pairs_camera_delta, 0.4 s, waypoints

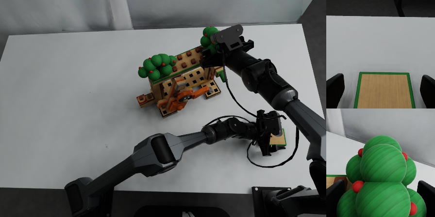R 162 -195 723, -29 -52 80, 92 -39 8, 81. L 414 97 836, 90 19 38, -3 93 -37, 86. Camera 869, -8 -37 -93

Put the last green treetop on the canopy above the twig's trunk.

R: position x=+0 y=-2 z=-3 rotation rx=+1.1 ry=-0.1 rz=-0.4 grip=-1 | L: position x=+12 y=+4 z=+7 rotation rx=+0.3 ry=-0.4 rz=-0.4 grip=-1
